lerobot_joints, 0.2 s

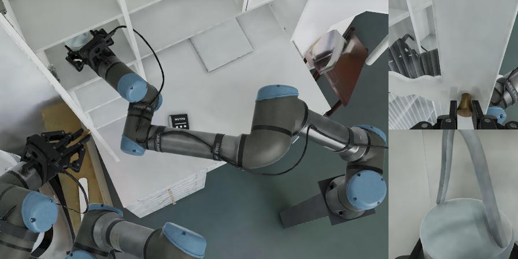R joints -26 -145 -46 -15 57 15, 682 293 643, 83 43 -34, 46 -89 0, 84. L joints -33 -49 -96 -153 39 125, 314 314 829, 49 -70 -53, -82 -57 0, 20. Camera -47 116 2037, 24 -7 -97, -27 -96 0
{"right_j1.pos": -26.1, "right_j2.pos": -144.5, "right_j3.pos": -46.2, "right_j4.pos": -15.1, "right_j5.pos": 57.4, "right_j6.pos": 14.6, "right_grip.pos": 96, "left_j1.pos": -33.3, "left_j2.pos": -49.4, "left_j3.pos": -95.6, "left_j4.pos": -153.2, "left_j5.pos": 38.7, "left_j6.pos": 124.8, "left_grip.pos": 22}

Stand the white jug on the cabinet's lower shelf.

{"right_j1.pos": -26.4, "right_j2.pos": -145.5, "right_j3.pos": -44.7, "right_j4.pos": -15.7, "right_j5.pos": 57.7, "right_j6.pos": 14.4, "right_grip.pos": 77, "left_j1.pos": -33.3, "left_j2.pos": -49.4, "left_j3.pos": -95.6, "left_j4.pos": -153.2, "left_j5.pos": 38.7, "left_j6.pos": 124.8, "left_grip.pos": 6}
